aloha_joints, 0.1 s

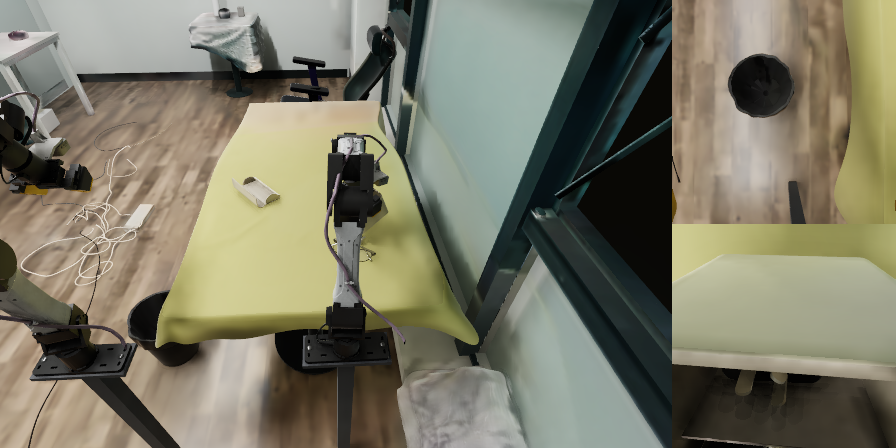R joints -5 113 95 -61 16 52, 415 -389 126, 17 -29 -94, -85 -52 1, 87. L joints 13 78 97 -83 7 11, 281 354 312, 46 -2 -89, 1 -100 2, 94. Camera -443 -264 815, 75 -4 -66, -5 -100 0
[0.229, 1.356, 1.700, -1.448, 0.129, 0.191, 1.00, -0.083, 1.965, 1.665, -1.072, 0.286, 0.914, 0.92]

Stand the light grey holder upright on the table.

[0.229, 1.356, 1.700, -1.448, 0.129, 0.191, 1.00, 0.022, 1.968, 1.760, -1.222, 0.122, 1.104, 0.64]
